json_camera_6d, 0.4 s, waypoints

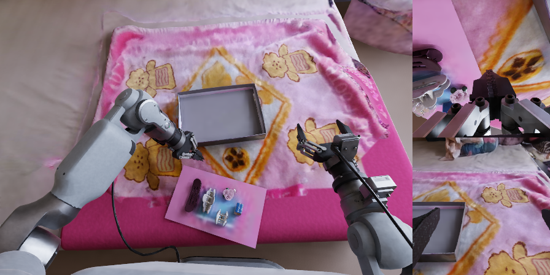R 289 -40 618, -7 -75 66, 99 -11 -2, 100. L -14 72 785, 54 49 68, 45 -86 25, 0. Camera 803, -6 -44 -89
{"right": {"position": [0.289, -0.040, 0.618], "rotation": [-0.093, -0.657, -0.748, 0.993, -0.115, -0.023], "gripper": 0.100}, "left": {"position": [-0.014, 0.072, 0.785], "rotation": [-0.707, -0.173, 0.685, 0.451, -0.857, 0.249], "gripper": 0.000}}

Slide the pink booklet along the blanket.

{"right": {"position": [0.289, -0.040, 0.618], "rotation": [-0.093, -0.657, -0.748, 0.993, -0.115, -0.023], "gripper": 0.100}, "left": {"position": [-0.006, 0.088, 0.810], "rotation": [-0.702, 0.056, 0.710, 0.332, -0.856, 0.395], "gripper": 0.000}}
